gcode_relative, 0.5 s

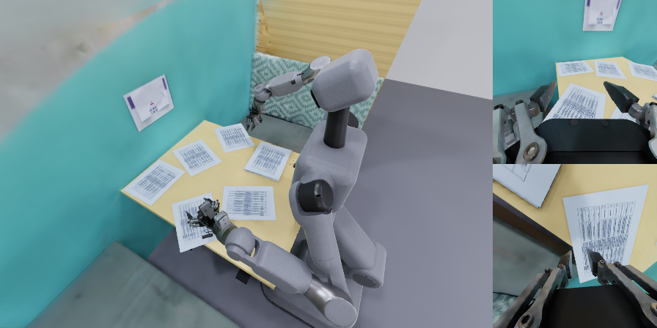R 559 -411 69, 24 6 -97, 66 72 21, 32. L 415 328 214, 92 -28 -28, -28 -96 3, 88. Camera -23 672 991, 34 -61 -72, -87 -49 0

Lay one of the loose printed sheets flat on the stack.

T1 G91 G1 X2.3 Y-1.6 Z-5.2 A-1.4 B-1.4 C2.2 S30.3
